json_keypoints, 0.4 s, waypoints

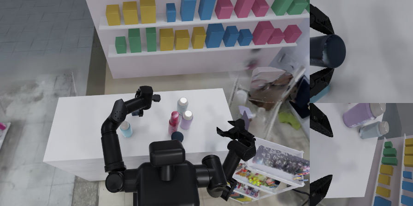R 382 -440 113, 75 33 -57, 40 -92 0, 95. L 549 146 67, -1 22 -98, -100 -7 0, 79. Camera -125 40 1302, 52 -1 -86, -6 -100 -2
{"right": {"points": [291.2, -478.8, 181.5, 358.7, -387.0, 113.0, 404.4, -492.0, 113.0]}, "left": {"points": [551.0, 120.4, 183.8, 500.0, 143.1, 66.6, 598.9, 149.6, 66.7]}}

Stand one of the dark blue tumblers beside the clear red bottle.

{"left": {"points": [470.5, 114.7, 193.9, 446.1, 82.1, 77.4, 503.5, 91.1, 77.3]}}
